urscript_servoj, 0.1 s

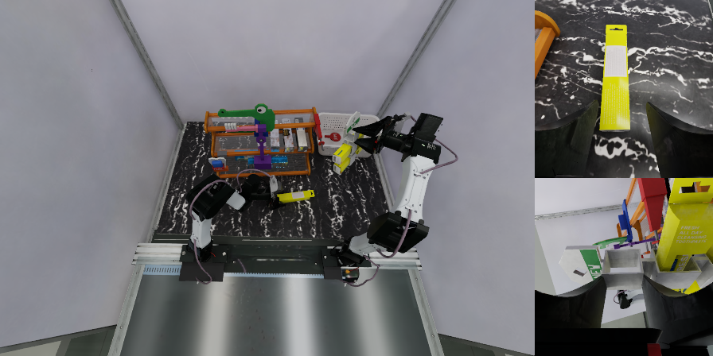R joints -24 86 96 -50 -67 52, 349 -275 405, 65 72 -25, -16 -19 -97, 47. L joints -39 113 37 54 42 13, 263 -39 38, 13 -95 -28, -99 -15 3, 66. Camera -152 17 975, 49 2 -87, 3 -100 -1
servoj([-0.4213, 1.5032, 1.6835, -0.8756, -1.1695, 0.9045]) # right
rq_move(114) # right
servoj([-0.6780, 1.9781, 0.6516, 0.9338, 0.7291, 0.2275]) # left
rq_move(57) # left

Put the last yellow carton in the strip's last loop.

rq_move(253) # right
servoj([-0.6813, 2.0313, 0.6534, 1.0591, 0.7118, 0.2186]) # left
rq_move(55) # left
